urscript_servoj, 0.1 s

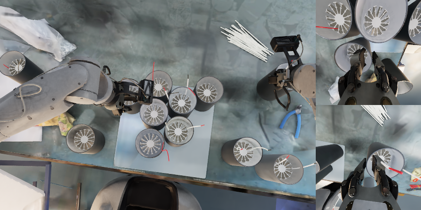R joints -17 -39 20 -76 -16 9 66, 547 -324 166, 32 9 -94, 26 -97 0, 16. L joints 28 -45 -19 -99 29 -35 -63, 390 128 141, 3 -34 -94, -100 -9 1, 17. Camera 239 7 928, 21 3 -98, 16 -99 0
servoj([-0.2966, -0.6774, 0.3421, -1.3341, -0.2783, 0.1633, 1.1559]) # right
rq_move(220) # right
servoj([0.4842, -0.7870, -0.3280, -1.7229, 0.5136, -0.6142, -1.0980]) # left
rq_move(219) # left

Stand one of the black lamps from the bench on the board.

servoj([-0.3019, -0.6415, 0.3394, -1.3874, -0.2780, 0.0927, 1.1496]) # right
rq_move(255) # right
servoj([0.4909, -0.8067, -0.3244, -1.7224, 0.5272, -0.5944, -1.0969]) # left
rq_move(255) # left
